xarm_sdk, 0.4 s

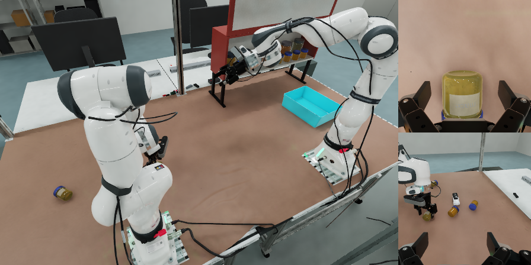R 477 -28 378, 19 86 -47, 98 -21 0, 88. L 329 392 32, -10 -16 -98, -86 50 0, 88. Camera -399 491 950, 66 -31 -69, -42 -91 1
right.set_servo_cartesian([477.1, -28.0, 378.2, -179.6, -62.2, 77.3])
right.set_gripper_position(850)
left.set_servo_cartesian([329.2, 392.2, 32.0, 179.7, -10.9, -120.2])
left.set_gripper_position(850)

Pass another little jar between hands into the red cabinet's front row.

right.set_servo_cartesian([476.7, -28.4, 378.5, -179.6, -62.2, 77.4])
right.set_gripper_position(847)
left.set_servo_cartesian([332.5, 388.6, 25.4, 180.0, -11.1, -120.5])
left.set_gripper_position(463)
